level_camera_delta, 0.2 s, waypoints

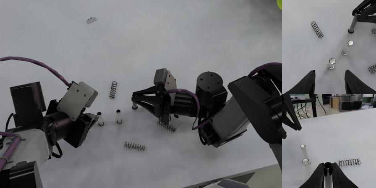R -8 739 448, -97 8 21, 22 3 98, 10. L -126 722 390, 45 66 60, 81 -1 -59, 36. Camera 815, 0 85 53, 100 0 0

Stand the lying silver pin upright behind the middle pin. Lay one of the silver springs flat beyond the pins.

R482504509502503500490 L500500500500500500501
